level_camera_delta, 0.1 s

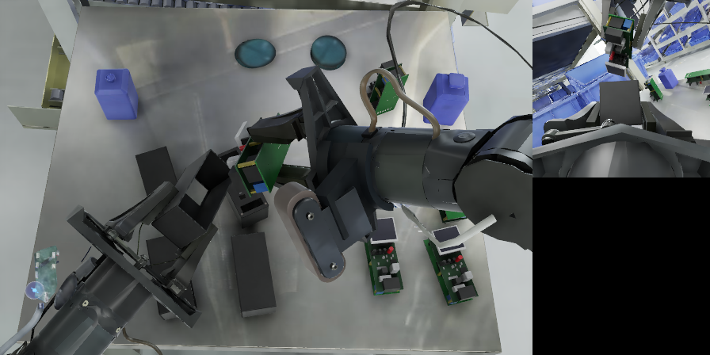R 18 458 230, -67 63 38, 38 74 -55, 34. L -74 530 197, 61 -2 79, 66 57 -49, 41. Camera 712, 2 91 41, 100 -2 0

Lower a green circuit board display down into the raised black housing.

R478512487501490496466 L500500500500500500459
